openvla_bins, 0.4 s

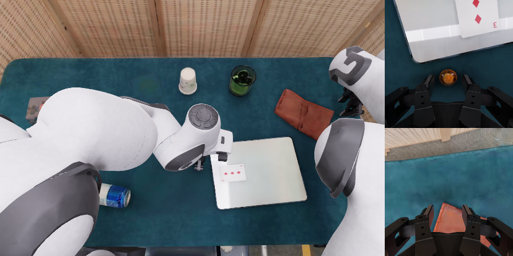R 537 -77 920, 1 38 92, -12 92 -38, 45. L 27 98 890, 1 38 92, -11 92 -38, 44. Camera 891, -1 -38 -92

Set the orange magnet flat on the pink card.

128 128 128 128 128 128 136 128 130 133 128 128 128 131
